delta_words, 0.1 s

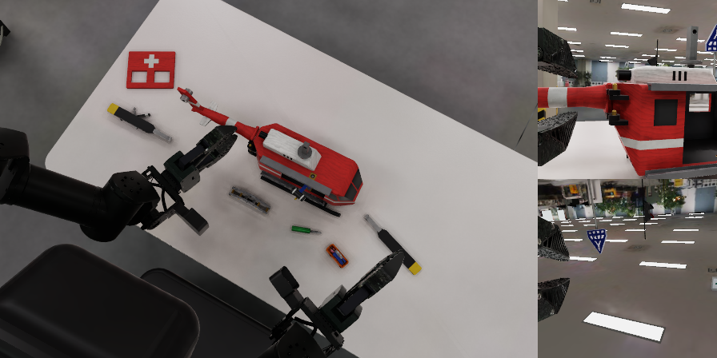R 229 903 105, 70 -39 60, -26 -92 -29, 21. L -76 1066 395, 74 8 67, -4 100 -8, 39. Camera 1179, 0 97 26, 100 0 0

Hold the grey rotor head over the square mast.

R right 0 tipaway 0 open 1 L left 10 down 1 near 10 tipaway 0 open 1
